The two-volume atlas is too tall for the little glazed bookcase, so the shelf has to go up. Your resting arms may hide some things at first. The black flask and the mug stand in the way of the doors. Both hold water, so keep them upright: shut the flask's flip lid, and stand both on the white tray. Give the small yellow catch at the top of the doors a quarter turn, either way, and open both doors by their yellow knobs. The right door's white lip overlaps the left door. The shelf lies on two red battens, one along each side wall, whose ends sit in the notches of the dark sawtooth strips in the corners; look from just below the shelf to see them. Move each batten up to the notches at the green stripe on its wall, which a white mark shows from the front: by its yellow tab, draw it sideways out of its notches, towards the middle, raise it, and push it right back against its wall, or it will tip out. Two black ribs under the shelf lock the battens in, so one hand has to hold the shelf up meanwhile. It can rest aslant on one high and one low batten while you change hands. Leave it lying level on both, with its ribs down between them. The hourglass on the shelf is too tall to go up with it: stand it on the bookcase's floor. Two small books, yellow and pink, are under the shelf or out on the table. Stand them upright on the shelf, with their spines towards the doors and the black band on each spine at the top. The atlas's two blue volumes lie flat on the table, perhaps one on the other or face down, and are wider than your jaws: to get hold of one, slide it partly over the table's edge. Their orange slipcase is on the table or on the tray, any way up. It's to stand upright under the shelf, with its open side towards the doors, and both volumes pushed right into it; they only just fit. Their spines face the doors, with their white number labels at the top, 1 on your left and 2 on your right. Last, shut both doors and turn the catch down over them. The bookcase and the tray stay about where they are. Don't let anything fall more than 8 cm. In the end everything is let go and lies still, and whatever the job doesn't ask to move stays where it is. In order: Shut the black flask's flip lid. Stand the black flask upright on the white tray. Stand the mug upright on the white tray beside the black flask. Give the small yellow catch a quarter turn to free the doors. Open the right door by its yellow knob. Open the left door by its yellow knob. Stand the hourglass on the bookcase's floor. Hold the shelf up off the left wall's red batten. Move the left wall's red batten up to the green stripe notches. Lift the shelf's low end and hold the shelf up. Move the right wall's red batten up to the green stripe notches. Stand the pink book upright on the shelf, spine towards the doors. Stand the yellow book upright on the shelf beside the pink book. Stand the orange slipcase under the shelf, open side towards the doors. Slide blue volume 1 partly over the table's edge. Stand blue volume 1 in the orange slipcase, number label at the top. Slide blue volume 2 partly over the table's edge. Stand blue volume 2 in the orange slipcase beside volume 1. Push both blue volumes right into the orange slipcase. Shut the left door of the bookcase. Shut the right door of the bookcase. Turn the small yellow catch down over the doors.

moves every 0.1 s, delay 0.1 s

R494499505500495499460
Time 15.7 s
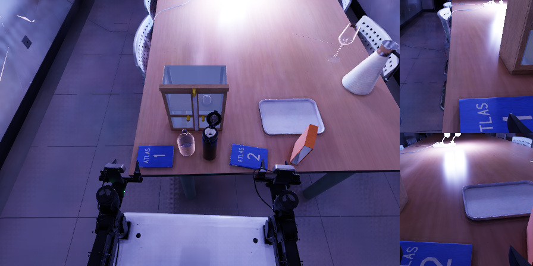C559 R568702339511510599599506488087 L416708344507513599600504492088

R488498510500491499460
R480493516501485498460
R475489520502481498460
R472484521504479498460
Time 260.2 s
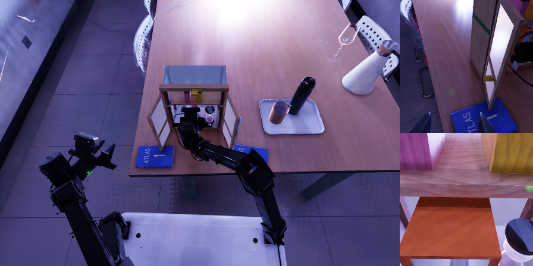C559 R487702400507527596600497494036 L413667344534535587593502463039

R499499505
R499499507
R498499508
R499500506
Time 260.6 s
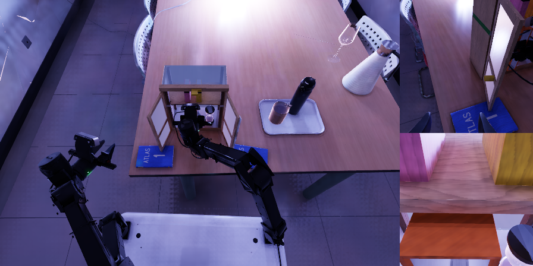C559 R487702402507527596600497494036 L413667344534535587593502463039

R499500505
R499499506
R498498507
R498499506
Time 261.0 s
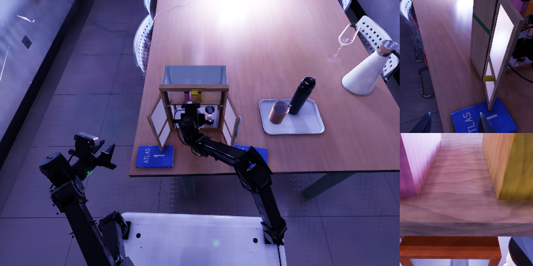C559 R487702404507527596600497494036 L413667344534535587593502463039

R499500506
R499501506
R499500507
R499500505
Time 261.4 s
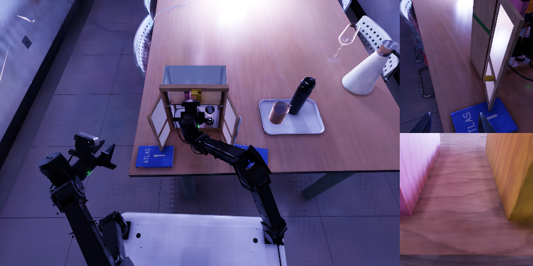C559 R487702407507527596600497494036 L413667344534535587593502463039

R499500502
hold
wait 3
R499500500500500500518
R499500500500500500518
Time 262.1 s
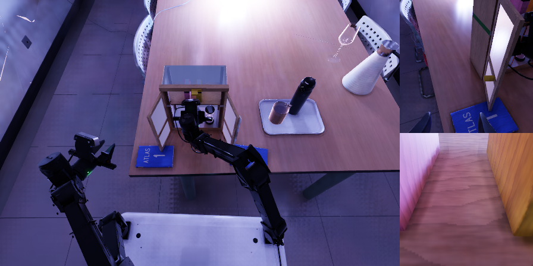C559 R487702408506527596600498494037 L413667344534535587593502463039

R500500500500500500515
hold
hold
hold
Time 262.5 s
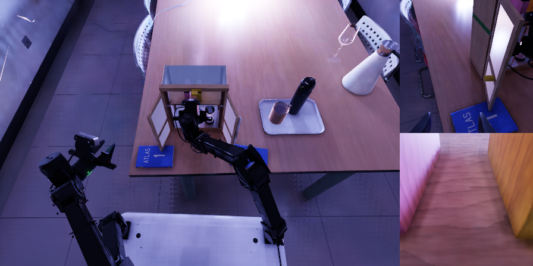C559 R487702408506527596600498494052 L413667344534535587593502463039

hold
R500498491 L500504502498497498461
R500496482 L501507505495494496461
R500490470 L501511509491490493477
R500485464 L500513511489487492500
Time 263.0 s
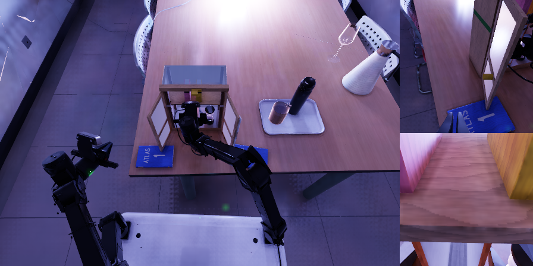C559 R487703404506528596600496495052 L415669345532539586594498466002

R501488474 L498510509492489493500
R509489476501501502500 L497509508493489494500
R517489472501500501500 L499509508493490494500
R520484469501500502500 L499510509492489494500
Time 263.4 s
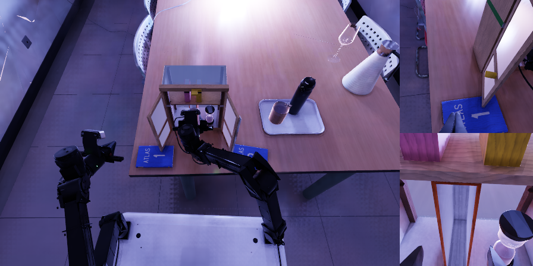C559 R488700393505528596600495496052 L416673347526547585597487478000

R519483469501499502500 L499510509492489494500
R521485471501498502500 L499509508493489494500
R523487472 L499507508493489494500
R515490481 L499503506496492496500
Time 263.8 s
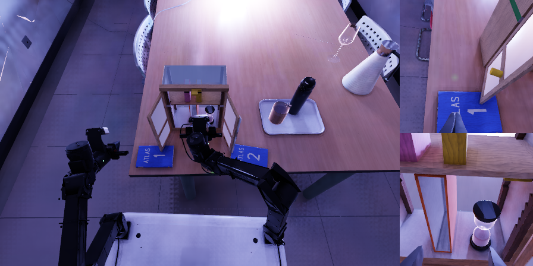C559 R495694382503527596600497497052 L417678349521554581597479489000

R515490480500499501500 L499504506495492496500
R520490476499498501500 L500506507494491495500
R523486473 L500509507493490494500
R515491481 L499506504495492496500
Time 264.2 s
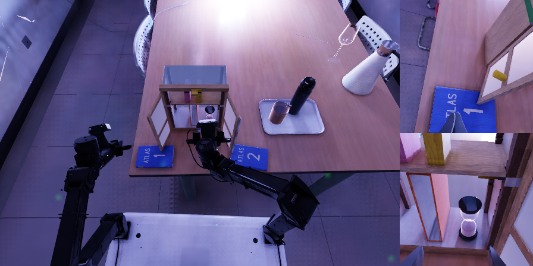C559 R503689372501527596600498499052 L418682352517561577596472502000

R516493482499499501500 L499505505495492496500
R522492478499498500500 L500506507494491495500
R525487475 L500509507492490494500
R517493483 L499505504495492496500
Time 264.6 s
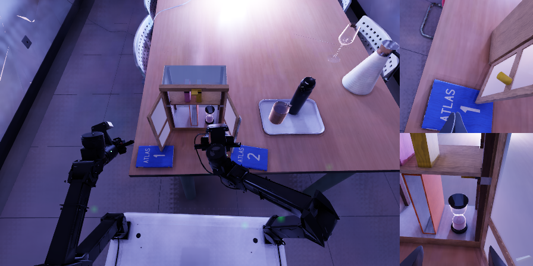C559 R511684364499527596600499501052 L419685354514567573593467513000

R518495484498498500500 L499505504495492496500
R524494481498498500500 L500506506494491495500
R528490479498498500500 L500509507492490494500
R519496486 L499506504495492496500
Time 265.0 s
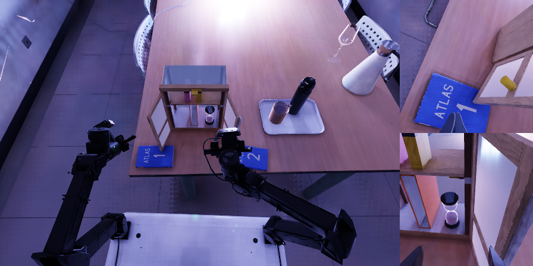C559 R519679357496527596600501504052 L421689356512572568589462525000

R521498486498498498500 L500505504495492497500
R527497484498497498500 L500506506494492496500
R532493482498497498500 L500509507492491495500
R520498488498497497500 L499506504494492496500
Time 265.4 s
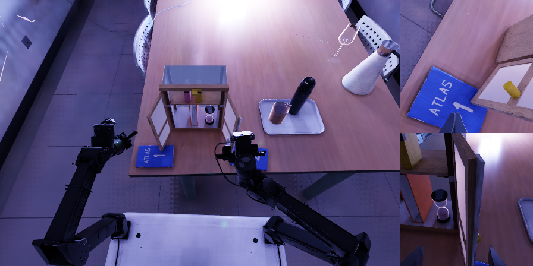C559 R529675350494528596600501506052 L422692358510578562584460536000

R520501489497496497500 L500506504495492496500
R527500488497495497500 L500507505494491496500
R533496485498495497500 L501509506492491495500
R520500490498495497500 L499506504494493497500
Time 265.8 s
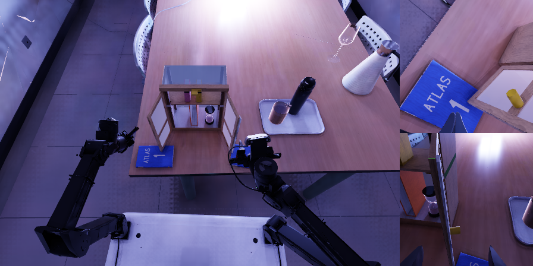C559 R538673346492529595600500509052 L423695359510581557579459545000

R520500492497493497500 L500506504494493497500
R527498492497492497500 L501507505494492496500
R531494490498491497500 L501510506492490495500
R516497493498491497500 L501506503494493496500
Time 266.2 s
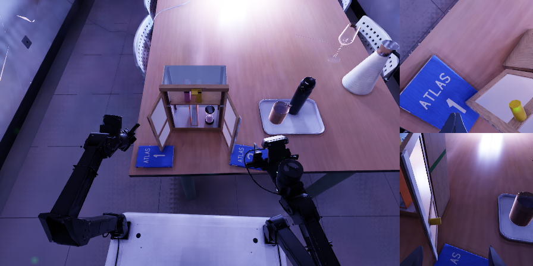C559 R550671342488531594599497513052 L424698361509586550573459556000

R514497497497489499500 L501506503495493496500
R524493500497488500500 L502507505494492495500
R528490500497486501500 L502509506492491494500
R513493498498487501500 L501506503494493496500
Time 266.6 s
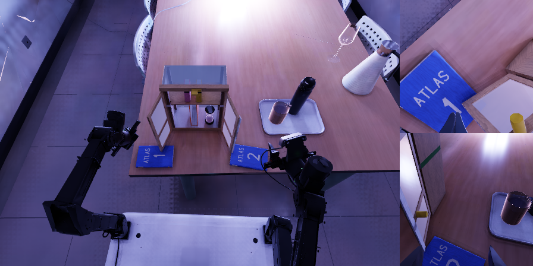C559 R564668341481535592597497522052 L425702364510590543563461567000

R499498498500491500500 L502508504492491495500
R496500498500496500500 L503512507489488492500
R498500499 L504516509487487491500
R498500499 L504516508486486490500
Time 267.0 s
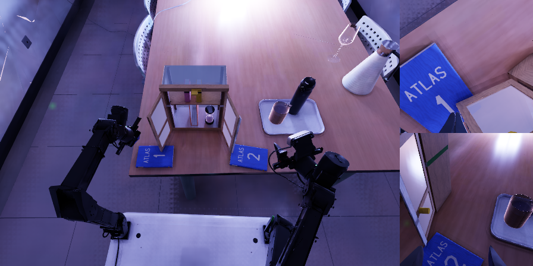C559 R566667341473536589595497530052 L427705366513593535554464576000

R498501500 L504515508486486490500
R498500500 L504515507486485491500
L505515507486485491500
L505515507486486491500
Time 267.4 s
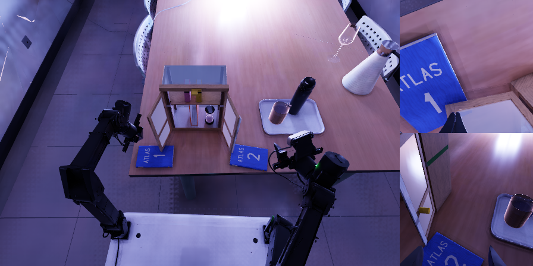C559 R566667341473536589595497530052 L430712371520596519533475591000

L504514507487487491500
L503511505489488492500
L503508503491490494500
L501504500494494497500
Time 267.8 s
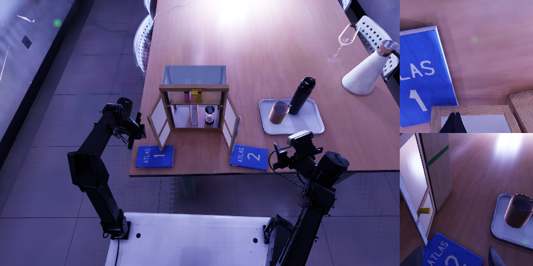C559 R566667341473536589595497530052 L432717375528596509517486598000

L501503500494495497500
L501504500494495497500
L501506500494494497500
L501505500494494497500
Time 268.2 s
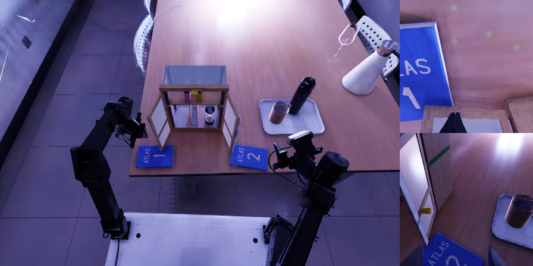C559 R565667341472536589595497531052 L434719376532595505510491599000

L501504502494494496500
L500503500494496497500
L499501498496497499500
L499499496
